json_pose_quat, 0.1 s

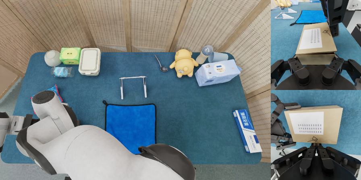R 247 371 77, -36 13 -92, 6 -98 -16, 1. L 291 430 28, 10 -81 -58, -99 -12 0, 83. Camera 247 0 849, 36 5 -93, 12 -99 0
{"right": {"position": [0.247, 0.371, 0.077], "rotation": [0.074, -0.979, -0.045, 0.182], "gripper": 0.001}, "left": {"position": [0.291, 0.430, 0.028], "rotation": [0.304, 0.665, -0.588, 0.345], "gripper": 0.083}}

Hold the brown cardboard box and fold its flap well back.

{"right": {"position": [0.254, 0.372, 0.089], "rotation": [0.075, -0.980, -0.044, 0.178], "gripper": 0.000}, "left": {"position": [0.289, 0.430, 0.027], "rotation": [0.305, 0.664, -0.590, 0.344], "gripper": 0.043}}
